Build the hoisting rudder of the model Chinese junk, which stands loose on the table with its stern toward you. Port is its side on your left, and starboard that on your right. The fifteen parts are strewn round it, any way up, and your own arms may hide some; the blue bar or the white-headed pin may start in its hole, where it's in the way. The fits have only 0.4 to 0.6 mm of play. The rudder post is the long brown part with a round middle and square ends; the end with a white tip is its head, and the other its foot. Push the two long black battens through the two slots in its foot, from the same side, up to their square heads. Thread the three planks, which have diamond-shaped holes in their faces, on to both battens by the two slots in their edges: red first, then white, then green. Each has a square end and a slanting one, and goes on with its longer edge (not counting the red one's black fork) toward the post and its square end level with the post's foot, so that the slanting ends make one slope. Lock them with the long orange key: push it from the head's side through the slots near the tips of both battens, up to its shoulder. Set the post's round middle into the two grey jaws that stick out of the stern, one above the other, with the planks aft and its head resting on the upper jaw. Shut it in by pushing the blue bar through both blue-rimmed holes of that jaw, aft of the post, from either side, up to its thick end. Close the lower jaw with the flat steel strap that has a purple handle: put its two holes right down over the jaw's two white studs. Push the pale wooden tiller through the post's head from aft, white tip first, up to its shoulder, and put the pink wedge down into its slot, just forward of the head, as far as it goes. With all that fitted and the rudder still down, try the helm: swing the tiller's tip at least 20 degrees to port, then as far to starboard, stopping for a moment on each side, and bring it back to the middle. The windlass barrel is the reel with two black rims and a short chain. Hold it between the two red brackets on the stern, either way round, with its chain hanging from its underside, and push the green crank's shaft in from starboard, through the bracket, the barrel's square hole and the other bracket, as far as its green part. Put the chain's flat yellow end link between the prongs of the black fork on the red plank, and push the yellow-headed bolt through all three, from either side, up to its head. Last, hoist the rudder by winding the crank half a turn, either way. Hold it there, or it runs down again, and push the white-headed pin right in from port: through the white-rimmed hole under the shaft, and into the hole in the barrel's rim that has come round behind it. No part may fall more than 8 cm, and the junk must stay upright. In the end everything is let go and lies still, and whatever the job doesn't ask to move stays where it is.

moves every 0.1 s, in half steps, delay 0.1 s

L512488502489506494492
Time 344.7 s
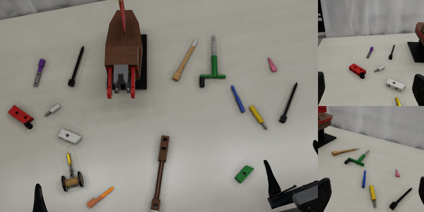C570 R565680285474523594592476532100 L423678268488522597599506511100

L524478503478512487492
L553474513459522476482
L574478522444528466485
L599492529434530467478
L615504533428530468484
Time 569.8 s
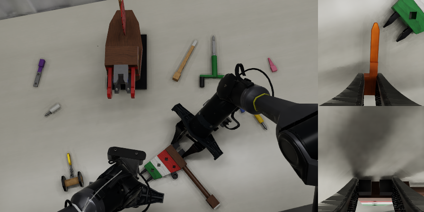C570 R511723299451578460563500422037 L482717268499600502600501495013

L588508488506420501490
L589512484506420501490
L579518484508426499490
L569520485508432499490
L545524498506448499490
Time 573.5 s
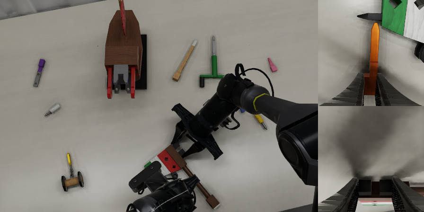C570 R511723299451578460563500422037 L501725266496600507579499562013

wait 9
L500500502
hold
L499500504
hold
L499500504
L497500506
L497500508
L494500511
L490500513
L488502517
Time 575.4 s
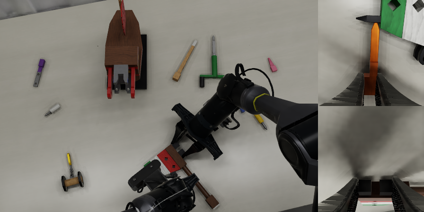C570 R511723299451578461562500421037 L501725267496600507579499561013

L486502516
R503502496 L486502516
R503502494 L484502516
R501500494 L482502518
R501500494 L482500518
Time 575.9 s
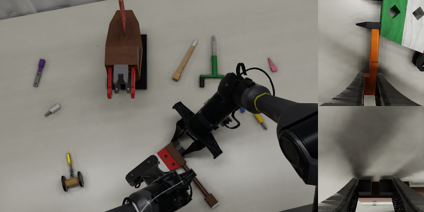C570 R511723299451578461562500422037 L499725270496600507578498562013

L484500512
L484500512
L484500512
L484500512
L487500508
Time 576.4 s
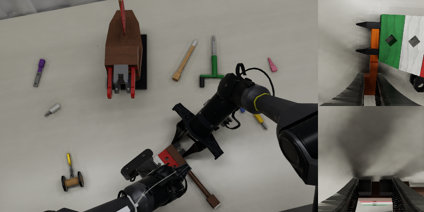C570 R511723299452578460563500422037 L497725273496600507578499562013

L489500505
L491500505
L494500503
L494500501
L494500501
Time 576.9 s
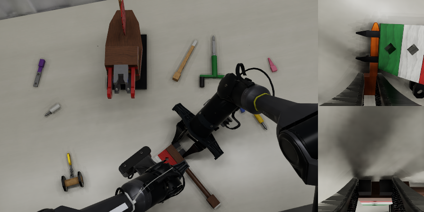C570 R511723299452578460563500422037 L496725274496600507579499561013

L494500501
L494500501
L494500501
L496500499
hold
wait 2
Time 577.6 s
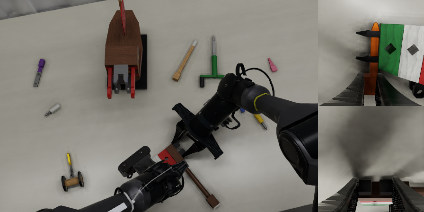C570 R511723299451578461562500422037 L495725274496600507579499562013

L498500502
L499500506
L497500506
L497500506
L497500506
L499500506
L499500506
L499498504
L499498504
L499500504
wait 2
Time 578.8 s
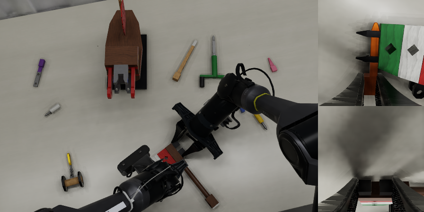C570 R511723299451578461562500421037 L495725275496600507579499561013

R502500498500498500514 L500500502500500502514
R502500498500498500509 L500498502500500502507
hold
R499502506 L505502493
R499502506 L505502493
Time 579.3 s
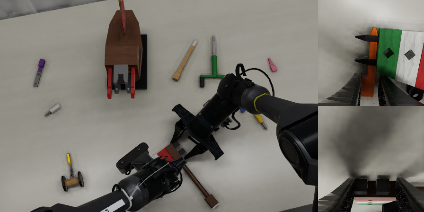C570 R511723298452578460564500423047 L494724276496600507579498562020

R499500506 L503502494
R499500506 L503502494
R499502506 L503492492
R499502504 L501482492
R497500504 L501458496500502498500
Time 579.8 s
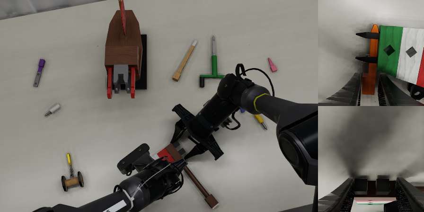C570 R511723298452578460564499423046 L495724275495600506579500561020

R497500504 L502438500
R505490511 L497414522509512491507
R512480518502504500500 L490402543514522486507
R522460515508492499500 L479398564521530481509
R533442512512480498500 L470400577527534481506
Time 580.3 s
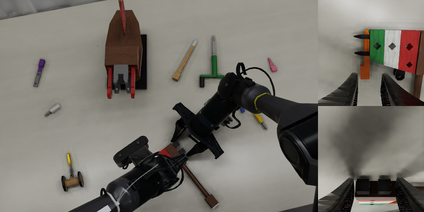C570 R512721300452578461563500422046 L493709280502599513584491553029

R530446488525454493493 L461406578532536484507
R525460467534436490493 L457408579536536487505
R516476454538424489493 L451410578541536491506
R511486447538418489500 L444414575543536496500
R511490449538418489494 L436416572546536500500
